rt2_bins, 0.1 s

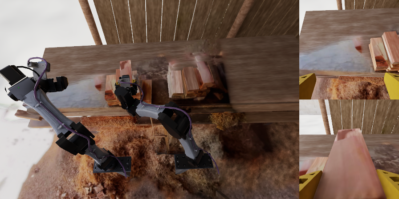R 436 141 201, 98 8 -18, 8 -100 1, 69. L 339 463 361, 76 0 -65, 0 -100 0, 93. Camera -129 11 959, 50 -1 -87, -4 -100 -1

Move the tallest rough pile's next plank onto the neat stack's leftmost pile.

0 127 149 127 128 128 129 105 128 128 128 128 128 128 0
